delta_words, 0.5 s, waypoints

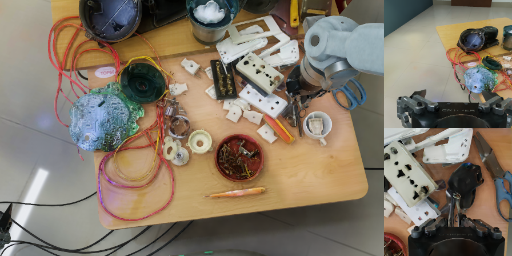R 241 1033 370, 0 100 0, 99 0 14, 17. L -359 825 120, 7 59 80, 99 4 -11, 104. Camera 1073, 0 96 29, 100 0 0

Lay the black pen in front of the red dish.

R right 1 down 21 near 1 tipaway 0 close 1
